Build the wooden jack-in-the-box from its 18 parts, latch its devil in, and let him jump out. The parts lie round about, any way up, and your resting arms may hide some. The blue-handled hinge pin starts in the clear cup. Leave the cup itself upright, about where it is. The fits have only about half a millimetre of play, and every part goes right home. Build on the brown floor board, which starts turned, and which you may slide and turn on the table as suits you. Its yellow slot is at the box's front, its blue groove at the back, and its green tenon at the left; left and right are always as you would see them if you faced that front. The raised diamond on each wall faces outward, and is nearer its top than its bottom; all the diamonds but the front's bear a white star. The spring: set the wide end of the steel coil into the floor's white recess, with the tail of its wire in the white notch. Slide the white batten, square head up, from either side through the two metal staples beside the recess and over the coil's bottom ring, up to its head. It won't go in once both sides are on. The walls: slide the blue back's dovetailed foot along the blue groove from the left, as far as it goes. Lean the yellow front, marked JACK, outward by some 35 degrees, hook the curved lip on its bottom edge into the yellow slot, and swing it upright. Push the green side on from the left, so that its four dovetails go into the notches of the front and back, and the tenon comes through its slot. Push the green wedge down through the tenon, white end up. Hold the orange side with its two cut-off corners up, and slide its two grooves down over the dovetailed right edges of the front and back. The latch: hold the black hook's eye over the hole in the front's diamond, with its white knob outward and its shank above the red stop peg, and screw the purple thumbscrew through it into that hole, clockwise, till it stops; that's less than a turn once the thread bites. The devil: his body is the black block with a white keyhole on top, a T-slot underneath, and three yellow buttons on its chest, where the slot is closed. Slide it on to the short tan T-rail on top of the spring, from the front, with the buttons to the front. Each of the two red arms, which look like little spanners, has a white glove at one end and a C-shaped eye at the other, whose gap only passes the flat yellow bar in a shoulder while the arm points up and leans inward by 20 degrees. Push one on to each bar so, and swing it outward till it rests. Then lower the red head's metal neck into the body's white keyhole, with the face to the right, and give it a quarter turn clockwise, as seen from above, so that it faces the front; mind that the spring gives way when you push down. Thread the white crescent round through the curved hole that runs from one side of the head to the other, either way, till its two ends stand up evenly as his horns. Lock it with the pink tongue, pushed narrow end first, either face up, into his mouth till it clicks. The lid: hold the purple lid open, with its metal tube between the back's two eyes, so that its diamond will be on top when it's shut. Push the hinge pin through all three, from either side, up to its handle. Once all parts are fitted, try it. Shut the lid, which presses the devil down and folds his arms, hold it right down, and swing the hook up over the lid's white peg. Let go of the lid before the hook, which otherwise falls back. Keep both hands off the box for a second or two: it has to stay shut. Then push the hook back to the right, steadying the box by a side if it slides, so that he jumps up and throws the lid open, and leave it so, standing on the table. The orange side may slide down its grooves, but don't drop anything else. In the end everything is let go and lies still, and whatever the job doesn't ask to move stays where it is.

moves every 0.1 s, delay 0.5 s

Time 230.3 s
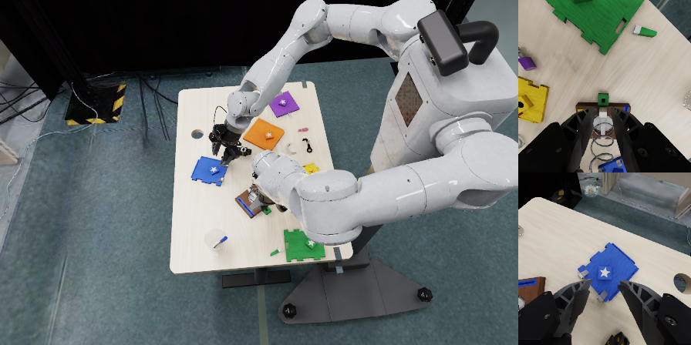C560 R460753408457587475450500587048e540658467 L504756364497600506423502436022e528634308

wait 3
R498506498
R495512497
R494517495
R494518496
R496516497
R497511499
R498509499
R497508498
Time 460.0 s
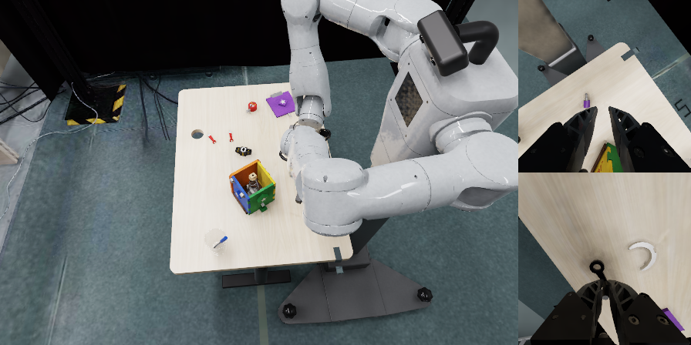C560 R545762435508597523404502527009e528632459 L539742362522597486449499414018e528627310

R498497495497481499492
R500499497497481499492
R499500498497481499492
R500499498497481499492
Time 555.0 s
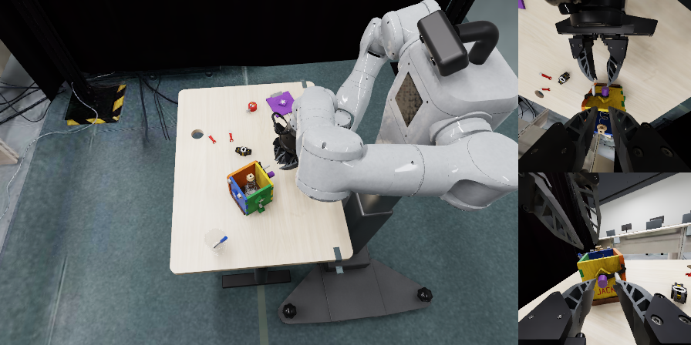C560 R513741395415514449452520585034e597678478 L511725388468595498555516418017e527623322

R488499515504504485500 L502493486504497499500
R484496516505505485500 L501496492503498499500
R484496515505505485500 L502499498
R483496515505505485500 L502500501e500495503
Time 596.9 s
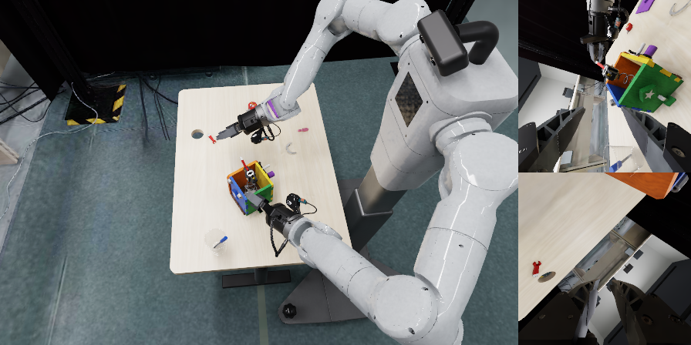C560 R458734418412542477485430430023e558660480 L490725357434534567547588501060e560646264

R496514512511512482500e473499468
R498505510511512484500e475497469
R501499507510511485500e478495471
R502494504508509487500e482494474
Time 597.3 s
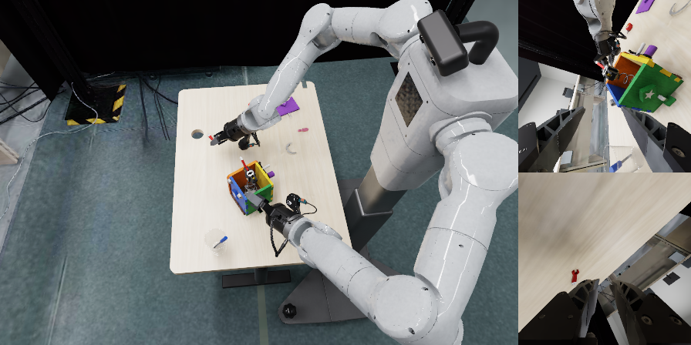C560 R452754428428569504450452428023e546664470 L490725357434534567547588501060e560646264

R502491503507507489500e485494478
R502491503506506491500e488494482
R502492501504504494500e492495486
R501495500503502497500e495497492
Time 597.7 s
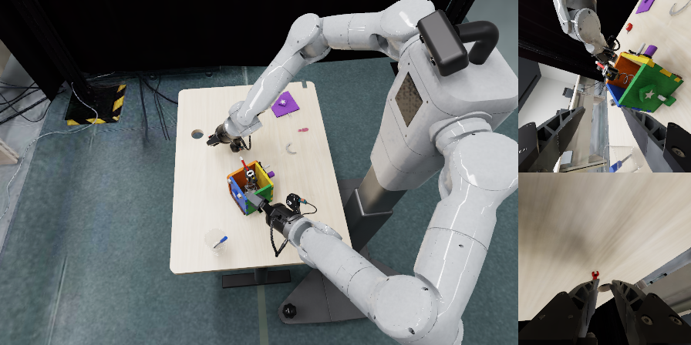C560 R453759434452583527427480434023e536663458 L490725357434534567547588501060e560646264

R500498500e498499496
hold
hold
hold
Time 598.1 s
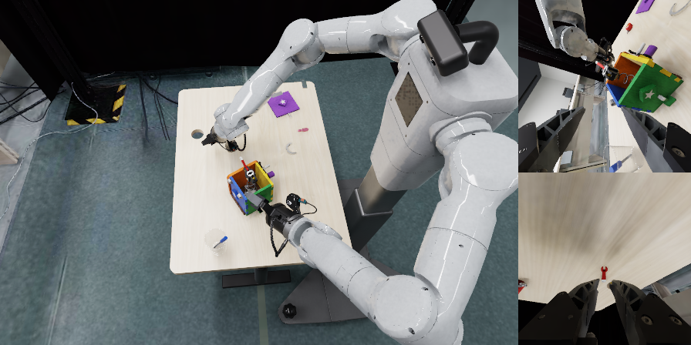C560 R454757436469587539419498441023e530661449 L490725357434534567547588501060e560646264

hold
hold
hold
hold
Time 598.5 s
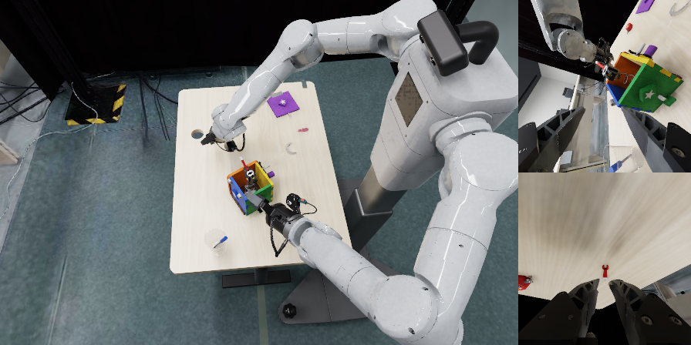C560 R455756436471586541418500442023e529661447 L490725357434534567547588501060e560646264

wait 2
R498506503
R496512506
R496516508
R497516507
R497515506
R498511504
R499508503
R499508502
R499507502
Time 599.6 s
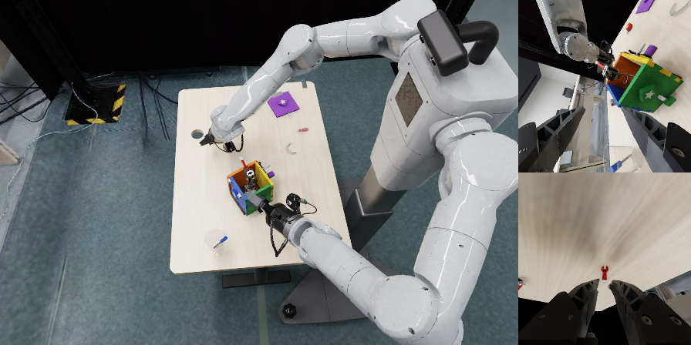C560 R453760438471586541419500442023e529663445 L490725357434534567547588501060e560646264

R499506501
R499505501
R499505501
R499505501
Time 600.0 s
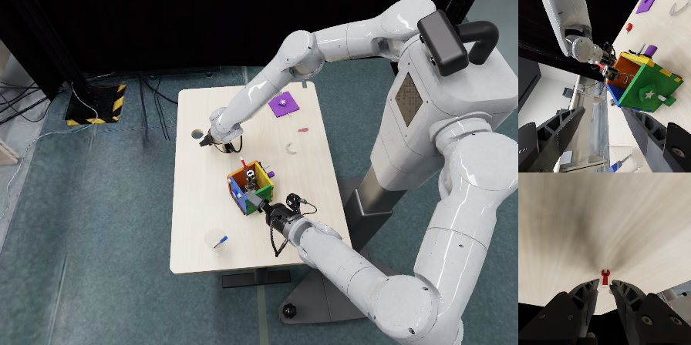C560 R452764440471586542419501442023e530665442 L490725357434534567547588501060e560646264

R499505501
R500503500
R500501499499501500477
R500501498498501500477
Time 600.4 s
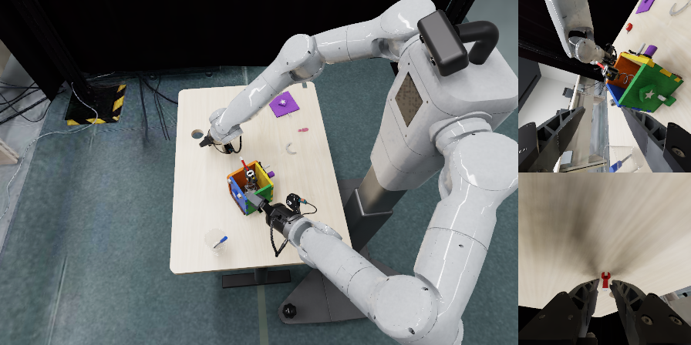C560 R451766441471586542419501442023e530667440 L490725357434534567547588501060e560646264

R500501499499501500490
R500501499499500500494
R501501499499500500494
R501501499499500500494
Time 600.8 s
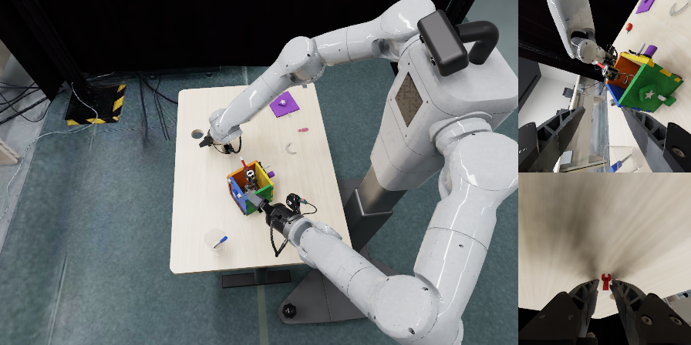C560 R451767442471586542418501442017e530667439 L490725357434534567547588501060e560646264

hold
hold
hold
hold
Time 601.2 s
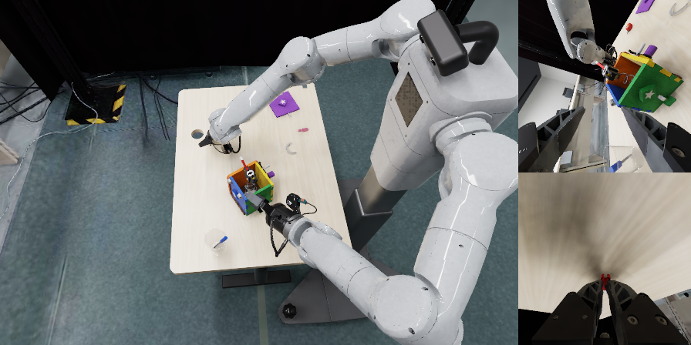C560 R450767442471586541418500443007e530667438 L490725357434534567547588501060e560646264

R501496499 L500499500501500498462
R501491499 L501498500502500495462
R499476502500499500494 L501496500505499491475
R497465505500498500494 L502494500508498488494
R496460508499496500494 L502494500508498488500
R498460508498495500494 L502495500507498489500
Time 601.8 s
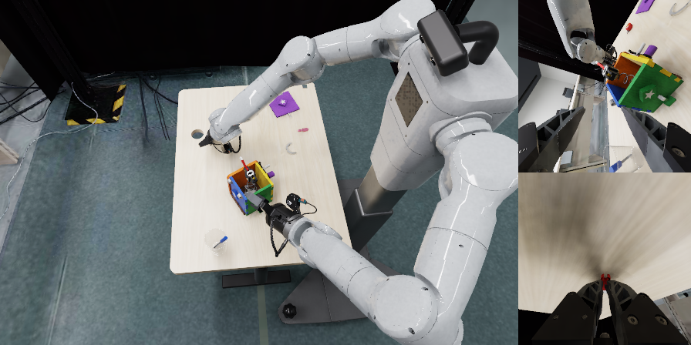C560 R451767442471587541418500443007e530667440 L490725357434535567548588502053e560646264

R499461510498495500494 L501495500507499490500
R499462509498494499494 L501495500506499491500
R499462509498494499494 L500495499505498491500
R499460510498494500494 L502495500506498490500
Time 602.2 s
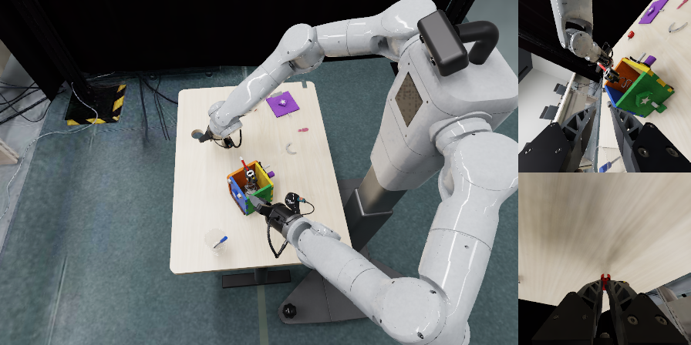C560 R452758442472588539419500441007e530662448 L491724356438539569560579509022e562644263

R499472508498496500494 L501496501504499494500
R501472506498495500494 L501496500504499493500
R504467504497492499494 L502496500506498488500
R502467505497493500494 L501495500506498490500
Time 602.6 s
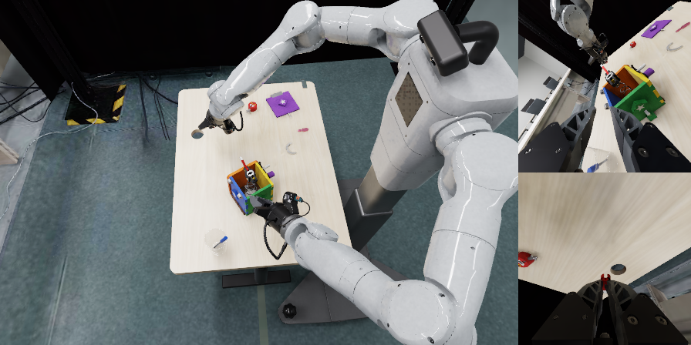C560 R452744445471589534425500434007e532653459 L492723356443541571571568518022e563643261

R506475497497490500494 L501494500507498489500
R513481487496485499494 L502495499508497485500
R517488480494483500494 L501493498507497484500
R519494477494483500494 L502493499507497484500
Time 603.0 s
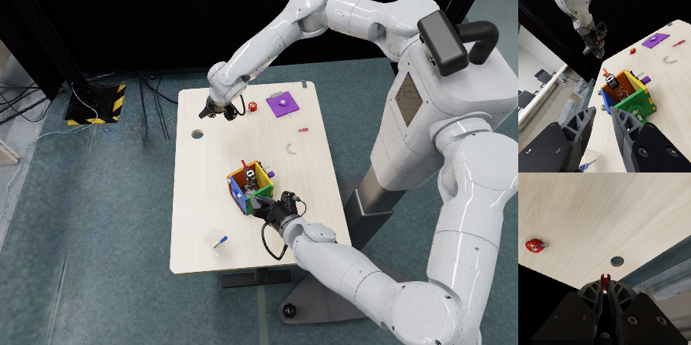C560 R454733447470591528431499428007e536647468 L494722356447544573579556524022e565642261

R521497476495482501494 L501493499507496484500
R522498475495481502494 L502495499507496484500
R523499476495482502494 L502494499507496484500
R523500476495482502494 L501495498506496484500
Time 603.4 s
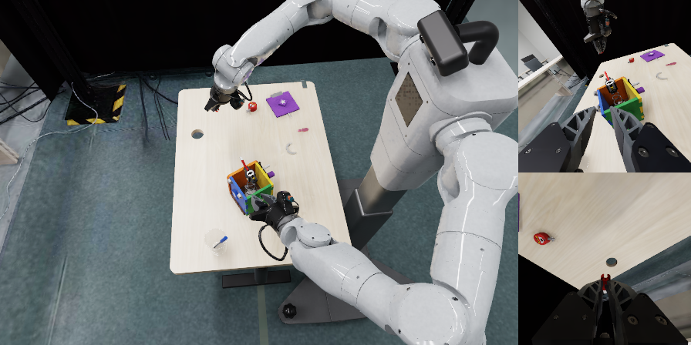C560 R458724443467593516445495417007e542642475 L495721357454546576588535532022e566640260

R523500476495482503494 L501494498506496483500
R523500477496482504494 L501494498506496483500
R523500476496482505494 L501494499505496484500
R523501476496483505494 L502495499505496483500
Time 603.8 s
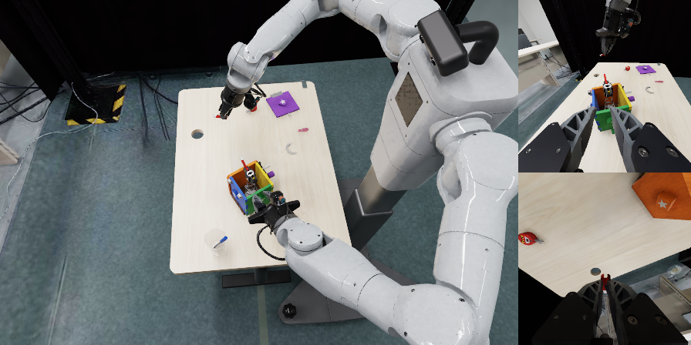C560 R466722432463593498469486406007e548640481 L497719357462548579592509539022e566639259

R524501476496483506494 L503494499505497483500
R524501476496483507494 L502494499505497483500
R524501476496484507494 L501494500504496483500
R524501476496484508494 L502495500504496483500
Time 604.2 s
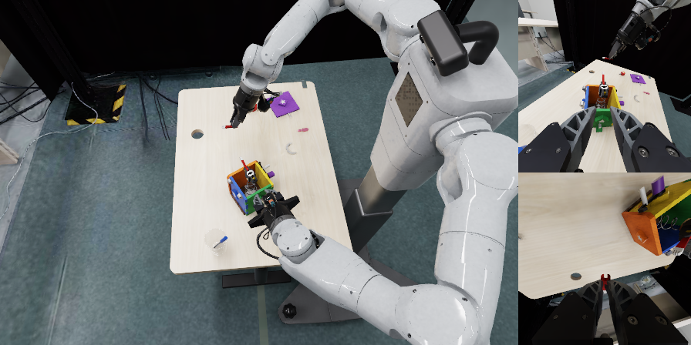C560 R474721420460590481497478403007e555640485 L499717356470550581588481544022e566638259

R523501475496484509494 L502494500504496483500
R524501475496485510494 L502495499504496482500
R524501475496485510494 L502494500503496483500
R524502476496485510494 L502495500503496483500
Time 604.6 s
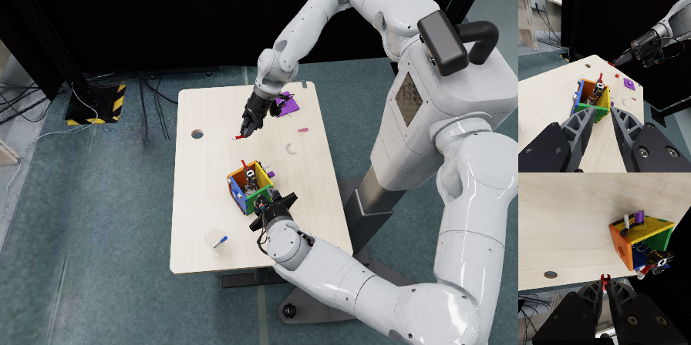C560 R483721409458584465524473407007e560640488 L501715356479551584577456546022e566638260

R523501475496486512494 L502495500503497482500
R523501474496487512494 L502495499502497482500
R522501471496488511494 L501495499502496484500
R518500470497489511494 L501496499501497487500
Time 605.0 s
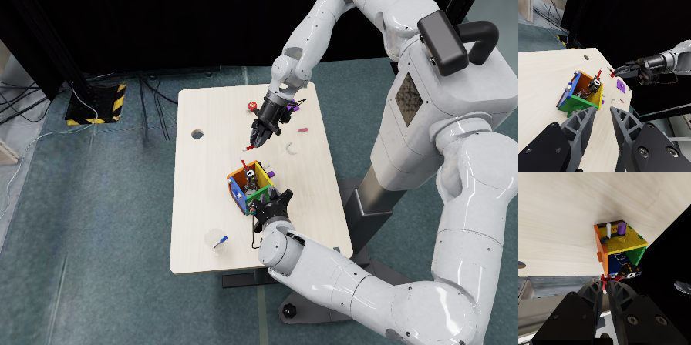C560 R492720398456574449549472417007e563640489 L502713356488550586559434547022e564637260

R513500476498492508494 L501498500501498491500
R509499480498494506494 L500498500500499495500
R506498482498495506494 L500500500500500497500
R505499484499496505494 L500499500500500498500
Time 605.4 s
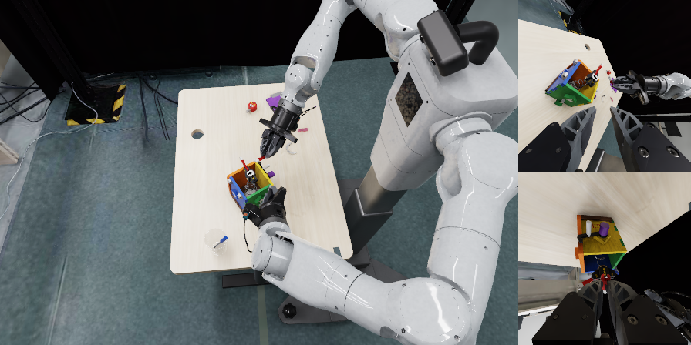C560 R500719387455563436569479431007e564642489 L504711356496549587537420547022e562637261

R504500487499496504494 L500500500500499498500
R503500489499497504494 L500500500500499498500
R502501493500498503494
R502500494500498502494
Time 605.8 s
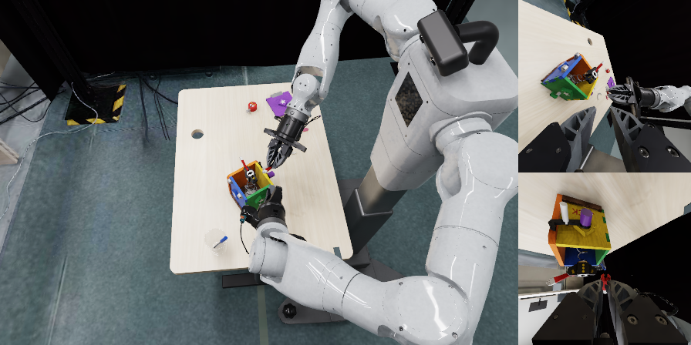C560 R505718377456555429578485440007e561645488 L504710356500548588526415547022e561636262

R500500495500499502494
R500500495500499502494
R501500495500499502494
R501500496500499502494
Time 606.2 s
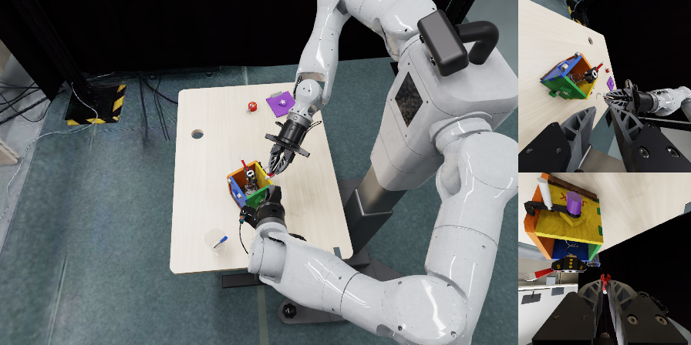C560 R507717372456551426582489444007e558647486 L504710356500548588523415546022e561636262

R501500495499499502494
R500501497
hold
hold
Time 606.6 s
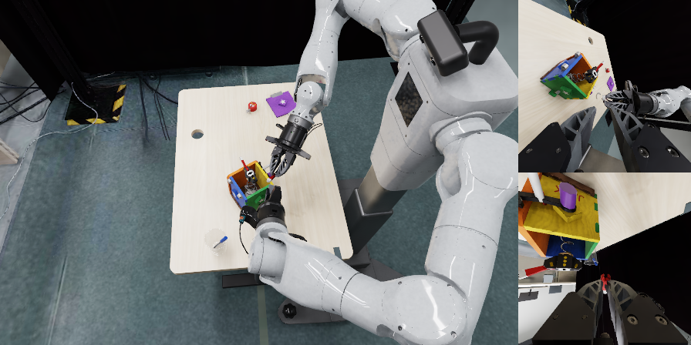C560 R507717370456550425583491445007e557648485 L504710356501548588523415547022e561636262

hold
hold
hold
hold
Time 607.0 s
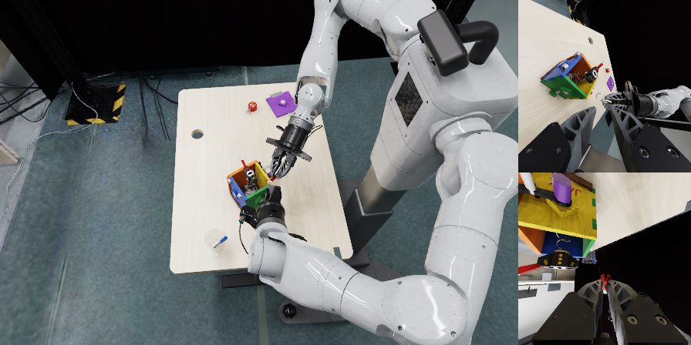C560 R508717368456548424584492446007e556648484 L504710356501548588523415547022e561636262

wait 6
L500503505
L500506509500501499500
L501508513
L500508513
L501507512
L500505507
L500504506
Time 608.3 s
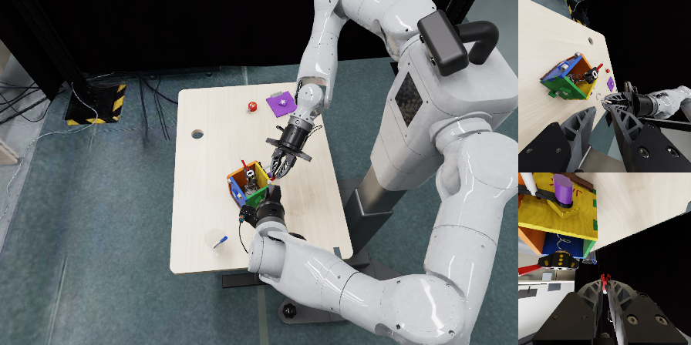C560 R508717368456548424584492446007e556649484 L504710357501548588523415547022e560637263

L500503506
L501503506
L501502505
L501502504
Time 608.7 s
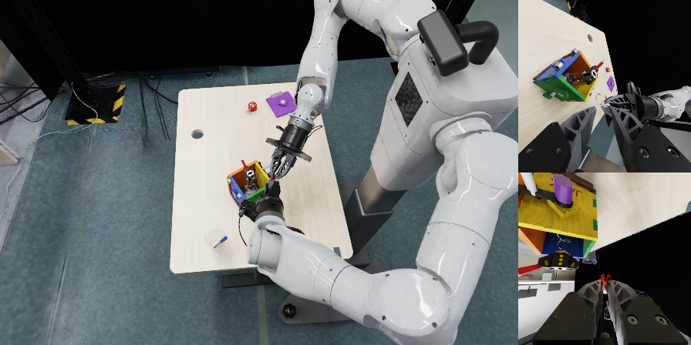C560 R508717368456548424584492446007e556649484 L504713361502548588523414547022e557638265

L500502505
L500502505
L500502504
L500501502501500499478
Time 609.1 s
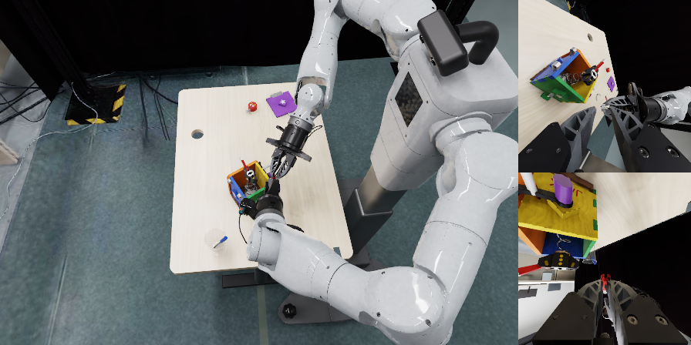C560 R508717368456548424584492446007e556649484 L504714363502548588523415547022e556639266

L500500501501500499478
L500500501500500500490
L500500500500500500496
L500500500500500500496
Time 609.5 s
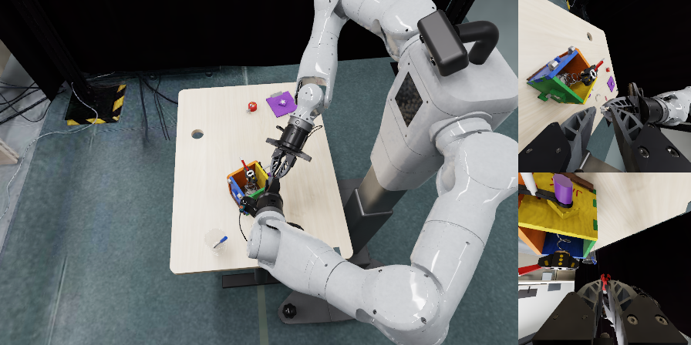C560 R508717368456548424584492446007e556649484 L504715365502548588523414547022e555639267

L500500500500500500496
hold
hold
hold
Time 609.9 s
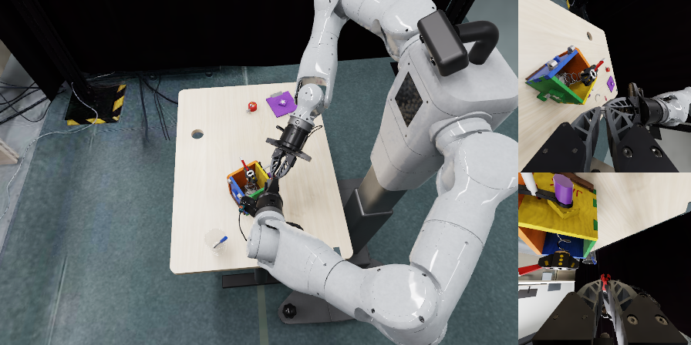C560 R507717368456548424584492446007e556649484 L504715365502548588522414546005e554640267

hold
R500499500500500500514
R500499500500500500510
R500500500500500500507
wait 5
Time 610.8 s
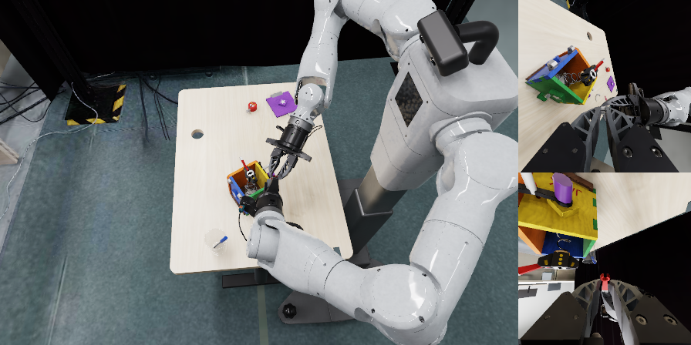C560 R508717368456548424584492446017e556648484 L504715365502548588522414546005e554640267

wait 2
R503497505
R506494510
R509490516 L498490502
R511488519 L496481504
R506479521 L493465507
R501471520 L491456509
R490456519 L489450510
R484447518 L490451510
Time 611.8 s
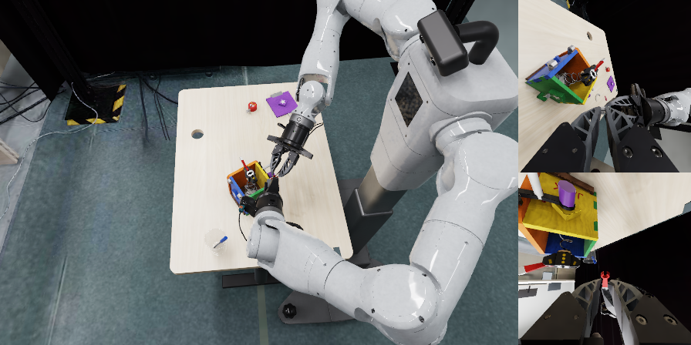C560 R509715371456548424584492446017e559647486 L504715365502548588522414546005e554639267

R483451515500500502540 L490452509
R486460512500500502540 L491452509
R491477507500501502530 L494467507
R496490503500501502511 L497482504e498485503
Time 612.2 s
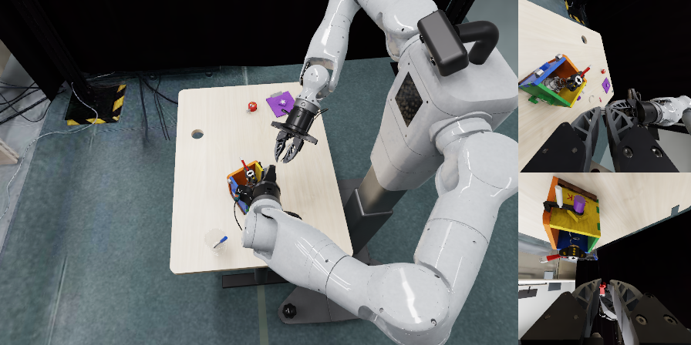C560 R512707378457549424584491447017e569640491 L502702368503548588521414547005e555634266

L499492502e498488503
L499494501
L499495501
L499495501
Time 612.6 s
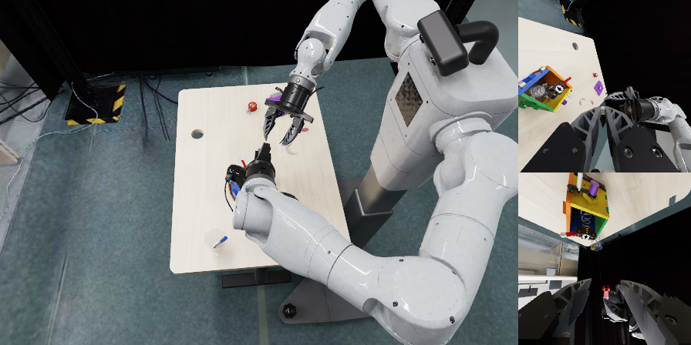C560 R507691384457549424584492447053e578634494 L498684372502548588521414546005e555627267

L499495502
L499495501
L500496501
L499498500e499492502
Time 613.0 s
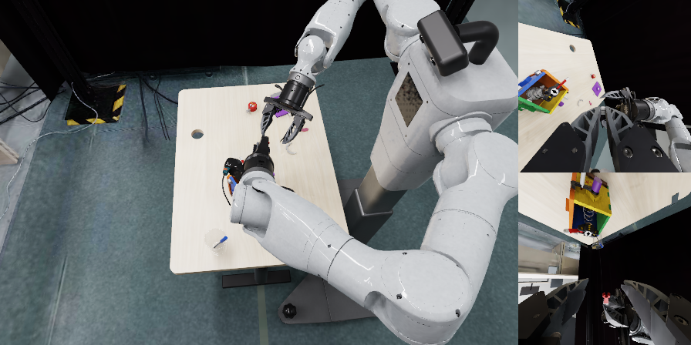C560 R506689384456549424584492446059e579634494 L497680372502548588522414546005e554623267

L500499501e499493502
hold
hold
hold
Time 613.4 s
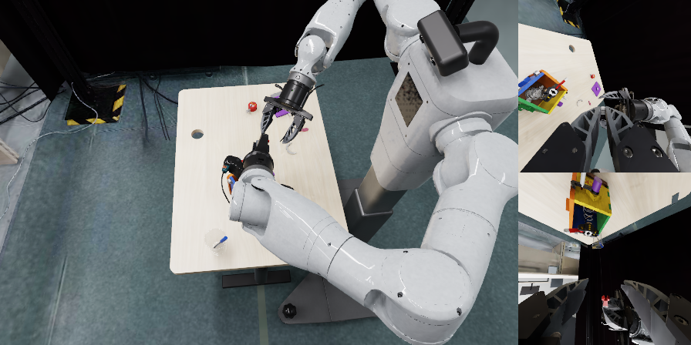C560 R506689384456548424584492446059e579634494 L497678373502548588522414546005e554622268

R501501499499500499500e499500500
R503504497498499496500e497501499
R507509495496499491500e494502499
R512513492495499487500e492503499
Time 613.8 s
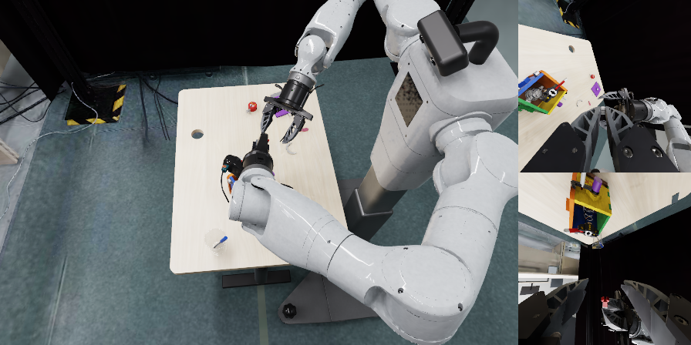C560 R506689384456548424584492446059e579634494 L497678373502548588522414546006e554621268

R516516490493499484500e490503498
R518517489491500481500e488503497
R519517488490500478500e486503497
R519515487489500476500e484503496
R518514487489501475500e483503495
R517513488488503474500e482503495
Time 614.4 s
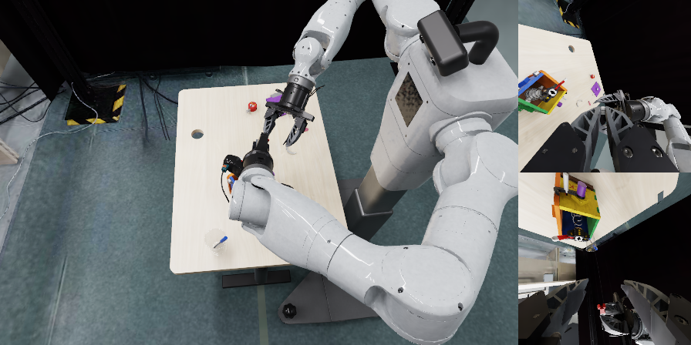C560 R509692382463549421582477448059e577634494 L497678373502548588522414546006e553621268

R514512490488504473500e482502494
R510513493489505472500e481501493
R504513496489507473500e480501492
R499513499490509474500e480500492
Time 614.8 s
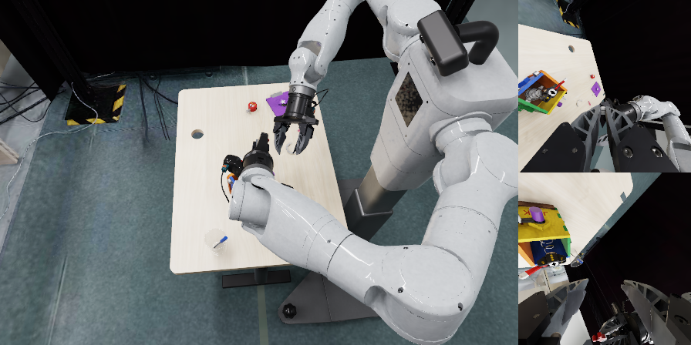C560 R517698377478545414569444454059e572636493 L497678373502548588522414546006e553621268

R493515502491511475500e480499491
R487517506492512476500e480498491
R482519511493514478500e481497490
R478521516495515481500e482496490
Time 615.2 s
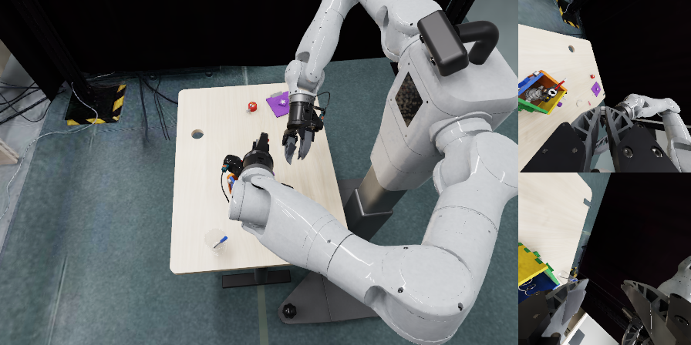C560 R522701373488535407537415463059e565636490 L497678373502548588522414546006e553621268

R475524520497516483500e483495490
R473524524499516485500e484495490
R473524527500516488500e486494491
R472522529500516490500e487495491
